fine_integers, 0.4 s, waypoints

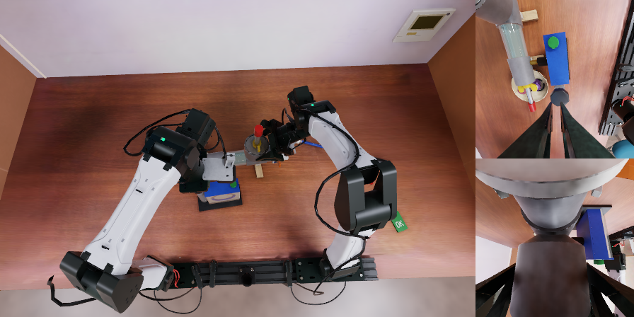R 356 -50 144, -8 76 -64, -99 -11 -1, 74. L 240 110 222, 4 -10 -99, -100 -1 -4, 13. Camera 37 15 903, 35 0 -94, -4 -100 -1
35554,-4992,14417,-18066,16123,8319,7392,23998,10959,22175,21994,-21759,1468,1321

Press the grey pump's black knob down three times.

35217,-5736,11540,-18496,17049,8250,6342,23723,12777,20088,22200,-22349,-12,0
